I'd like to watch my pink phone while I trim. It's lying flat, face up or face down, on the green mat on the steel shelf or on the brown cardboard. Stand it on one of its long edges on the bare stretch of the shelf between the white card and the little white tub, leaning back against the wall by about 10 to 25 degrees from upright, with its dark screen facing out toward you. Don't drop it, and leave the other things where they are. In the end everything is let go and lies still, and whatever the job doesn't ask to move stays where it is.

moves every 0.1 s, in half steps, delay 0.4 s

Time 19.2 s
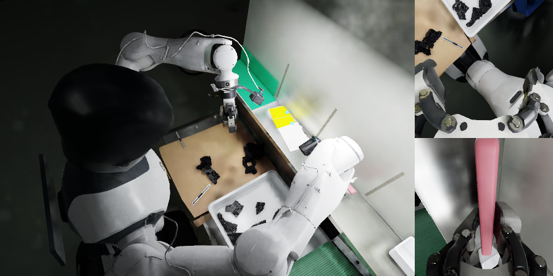C556 R610681332543587523578451539019e528635261 L522670371515581444499443418114e437627426

hold
hold
R500504498
R500506498
R500506500
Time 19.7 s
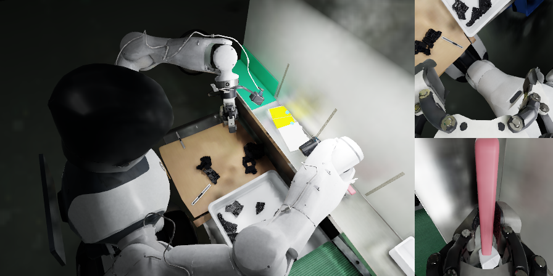C556 R610682332543587523578451540019e528634262 L522670371515581444499443418114e437627426

R501508498
R501510498
R500512498e495488503
R500512498e495486505
R500500500500500500490
R500500500
hold
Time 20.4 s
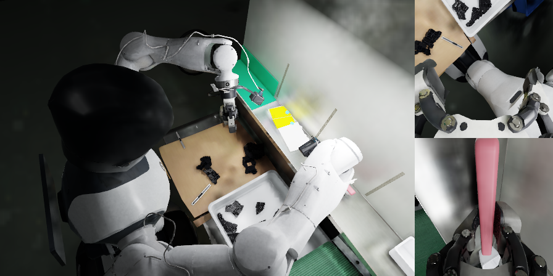C556 R610683332543587523578451540019e528634262 L522670371515581444499443418114e437627426

hold
R500500500500500500514
R500500500500500500507
hold
hold
hold
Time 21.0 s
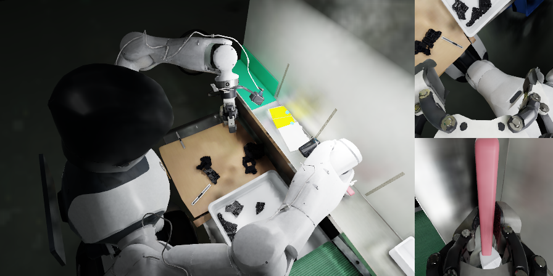C556 R610684332543587523578451539019e527633262 L522670371515581444499443418114e437627426

hold
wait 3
R505496503
R510490506
R512490507
R512494506
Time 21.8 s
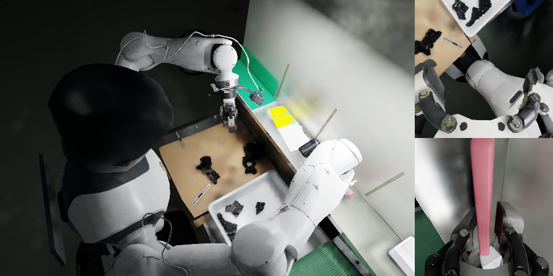C556 R610684332543587523578451539026e527633262 L522670371515581444499443418114e437627426

R507498504
Re497494507
hold
hold
R507492503507500484515
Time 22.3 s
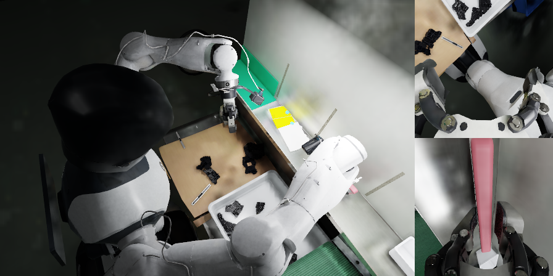C556 R613681333543587523578451539026e527633265 L522670371515581444499443418114e437627426

R514482507514500470515
R503486503517498467509
R499490502517498467500
R499496502515496468500
R500500502515496468500
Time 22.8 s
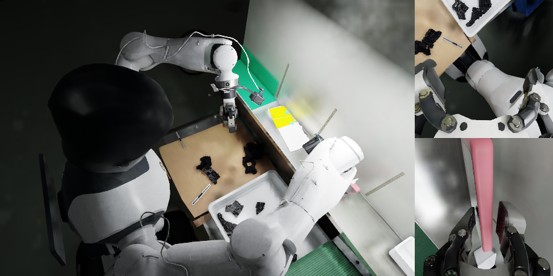C556 R615680334551582526574443537035e526632263 L522670371515581444499443418114e437627426

R498504499515498468500
R496504499515500468500
R493512497508498484500
R493518497e504516489
R500506498
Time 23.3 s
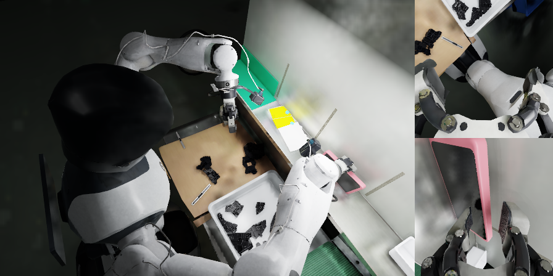C556 R617676335574556538550417525040e526632248 L522670371515581444499443418114e437627426

R498506500
R500504498
R500504498
R500504498
R500504498
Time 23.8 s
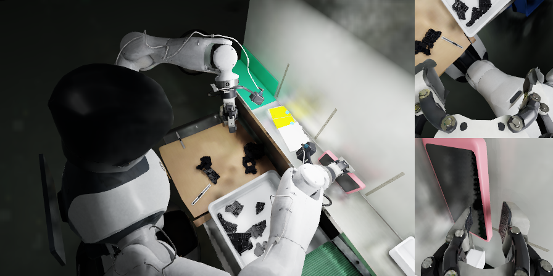C556 R616677335579545542540411521040e526635243 L522670371515581444499443418114e437627426

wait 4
R505498503503502493500
R510496506505502486500
R510500508505502486500
R510500508505500486500
R508500506504500491500
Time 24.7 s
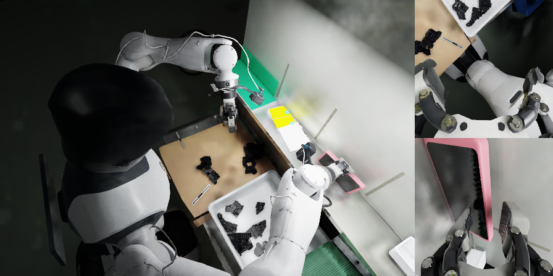C556 R616677335580544541539410520040e527636243 L522670371515581444499443418114e437627426

R505502505506500488500
R505498505508500482500
R500506502507500486500
R500506498504500491500
hold
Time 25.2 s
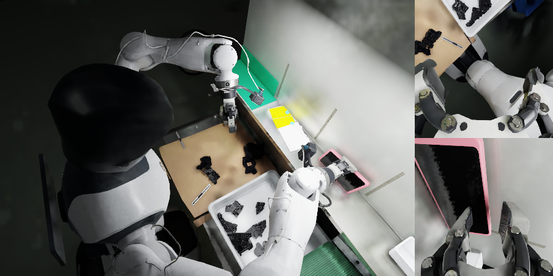C556 R619676336585532543528405515040e528638244 L522670371515581444499443418114e437627426

hold
hold
hold
R467472483503504512500
R433446467506506525500
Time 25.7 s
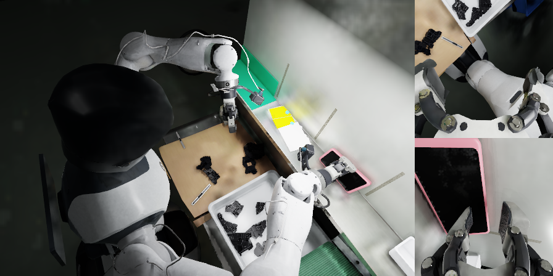C556 R619676337587522544519402511040e528640243 L522670371515581444499443418114e437627426

R418416468510504526500
R418414466510504524500
R452444480505502513500e483496463
R485468499e497506486
R499498502
hold
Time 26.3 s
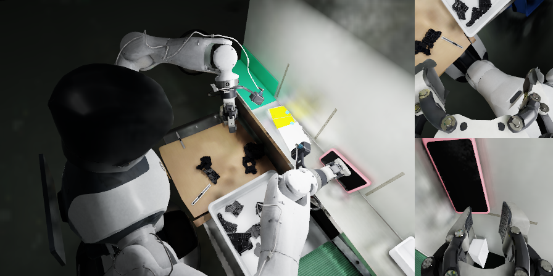C556 R606668330583537541538408507040e524635234 L522670371515581444499443418114e437627426

hold
hold
hold
hold
hold
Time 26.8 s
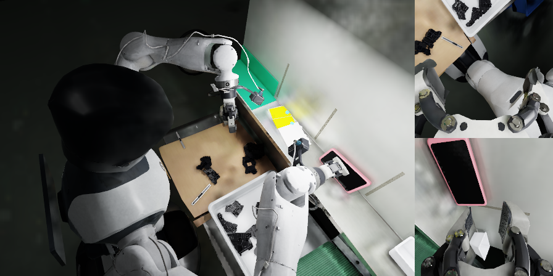C556 R603663328582539541541409506040e522635230 L522670371515581444499443418114e437627426

hold
hold
hold
hold
hold
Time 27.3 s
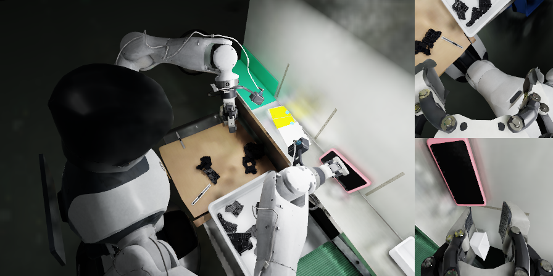C556 R603663328582539541540409506040e522635230 L522670371515581444499443418114e437627426

hold
hold
hold
hold
hold
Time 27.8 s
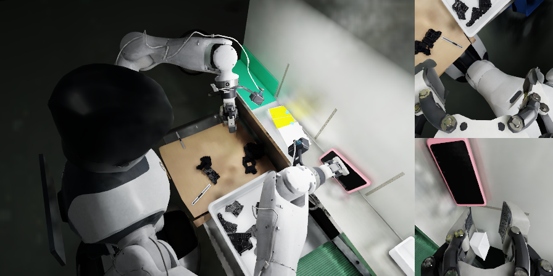C556 R603663328582539541540409506040e522635230 L522670371515581444499443418114e437627426

done
